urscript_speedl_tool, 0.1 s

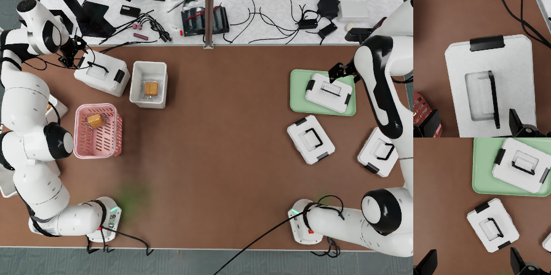R 517 825 381, 1 100 -7, 100 -1 -1, 89. L -604 1040 588, 1 100 -1, 46 0 89, 86. Camera 1302, 0 98 19, 100 0 0

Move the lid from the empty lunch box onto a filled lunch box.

speedl(in_tool([0.000, 0.000, 0.000, 0.00, 0.00, 0.00]), a=5) # right
rq_move(0) # right
speedl(in_tool([-0.023, 0.026, -0.009, 0.00, -0.01, -0.14]), a=5) # left
rq_move(8) # left
